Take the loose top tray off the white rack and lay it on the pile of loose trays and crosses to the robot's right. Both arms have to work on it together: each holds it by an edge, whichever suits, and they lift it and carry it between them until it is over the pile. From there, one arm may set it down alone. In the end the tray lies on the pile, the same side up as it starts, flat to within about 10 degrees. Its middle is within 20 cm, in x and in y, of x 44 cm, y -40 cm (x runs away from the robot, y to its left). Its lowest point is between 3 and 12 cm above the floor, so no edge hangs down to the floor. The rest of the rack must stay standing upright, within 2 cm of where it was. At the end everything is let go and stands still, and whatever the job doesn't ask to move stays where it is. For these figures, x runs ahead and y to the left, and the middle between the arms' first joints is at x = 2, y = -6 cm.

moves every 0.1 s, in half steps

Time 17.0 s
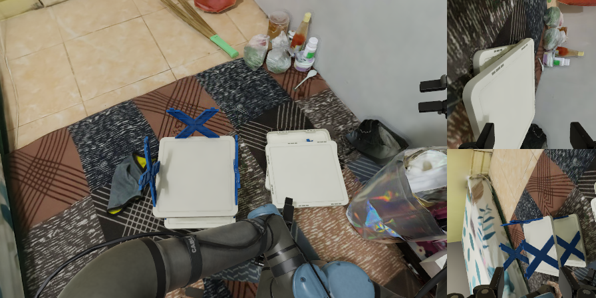C563 R596602333417550524548587486057 L549699306529533590502406533076

hold
hold
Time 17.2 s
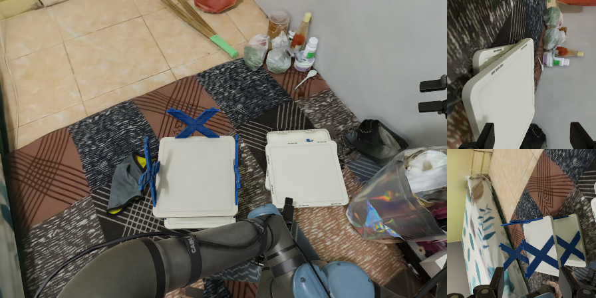C563 R596602333417550524548587486057 L549699306529533590502406533076

hold
hold
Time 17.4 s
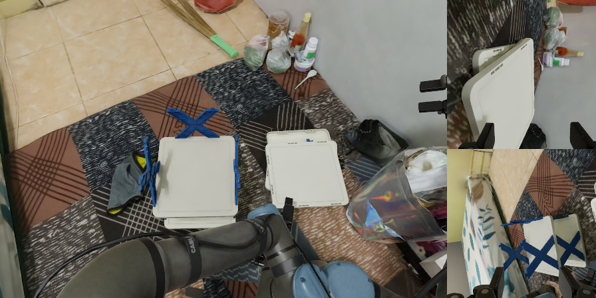C563 R596602333417550524548587486057 L549699306529533590502406533076

hold
hold
